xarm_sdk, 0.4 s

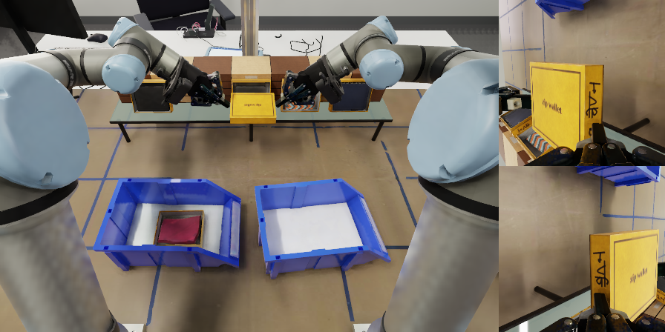R 650 -88 233, -1 74 -67, 0 67 74, 0. L 649 67 232, 0 -75 -67, -1 67 -75, 0. Camera 0 0 759, 62 0 -78, 0 -100 0
right.set_servo_cartesian([650.3, -88.5, 232.9, 131.9, -0.2, -179.6])
right.set_gripper_position(0)
left.set_servo_cartesian([648.7, 66.7, 232.2, -131.7, -0.4, -179.4])
left.set_gripper_position(0)

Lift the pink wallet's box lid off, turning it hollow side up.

right.set_servo_cartesian([656.8, -93.2, 232.6, 129.9, -0.2, -179.6])
left.set_servo_cartesian([656.4, 61.7, 232.3, -129.7, -0.4, -179.9])
